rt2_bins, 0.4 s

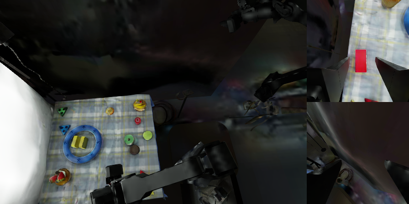R 354 -251 277, 77 0 -64, 0 -100 1, 86. L 188 611 72, 25 38 -89, 84 -54 1, 52. Camera 110 460 817, 30 -29 -91, -69 -72 0

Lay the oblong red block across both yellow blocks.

0 128 128 128 128 128 128 0 128 128 122 128 128 128 97
